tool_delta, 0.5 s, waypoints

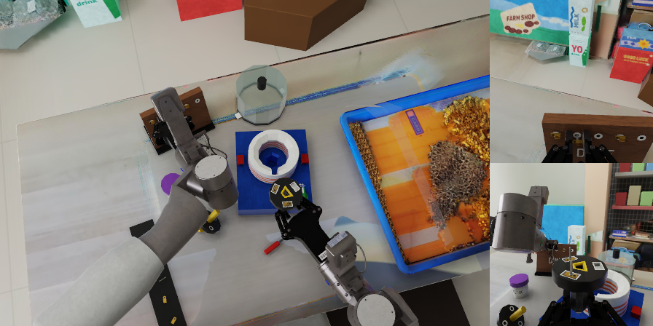R 73 840 249, -59 -1 81, 81 0 59, 20. L -175 887 448, -45 47 76, 86 0 51, 13. Camera 985, 0 93 36, 100 0 0

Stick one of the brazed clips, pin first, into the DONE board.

R500500500500500500480 L498500494500500500505
